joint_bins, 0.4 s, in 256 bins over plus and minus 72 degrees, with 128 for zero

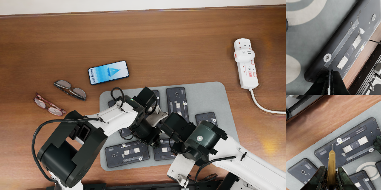R joints 47 70 48 -68 1 -102, 121 -117 100, 0 -1 -100, 49 87 -1, 10. L joints -41 110 57 -38 41 1, 162 -30 22, -43 -50 -75, -48 -57 66, 0. Camera 35 20 886, 34 0 -94, -3 -100 -1

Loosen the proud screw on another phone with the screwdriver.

128 127 135 120 128 129 0 129 122 132 118 128 129 0
